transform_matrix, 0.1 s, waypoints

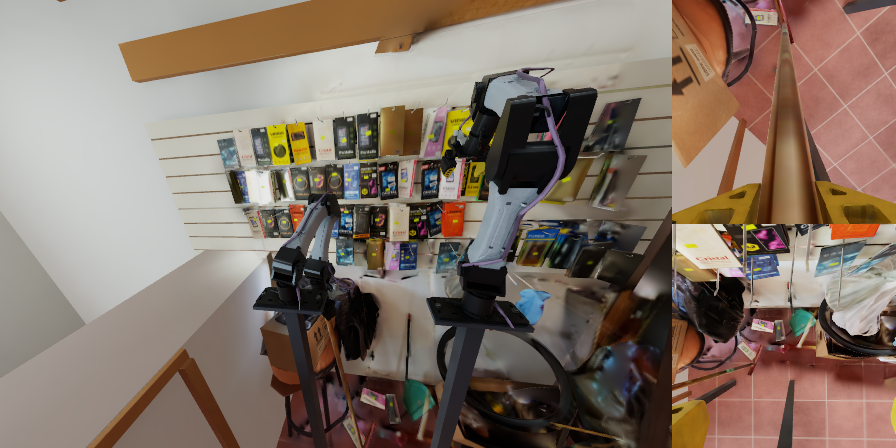R 277 -286 571, 49 2 -87, 2 -100 -1, 82. L 153 192 28, 2 -11 -99, -62 -78 8, 22. Camera -416 12 672, 91 18 -36, 16 -98 -7
right matrix: 0.869 0.024 0.494 0.277 0.015 -1.000 0.021 -0.286 0.494 -0.011 -0.869 0.571; gripper: 0.082
left matrix: 0.782 -0.624 0.016 0.153 -0.618 -0.778 -0.113 0.192 0.083 0.078 -0.993 0.028; gripper: 0.022

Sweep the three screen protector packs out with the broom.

right matrix: 0.870 0.030 0.492 0.277 0.019 -0.999 0.027 -0.285 0.492 -0.014 -0.870 0.570; gripper: 0.083
left matrix: 0.820 -0.571 0.024 0.165 -0.564 -0.815 -0.132 0.152 0.096 0.095 -0.991 0.041; gripper: 0.000
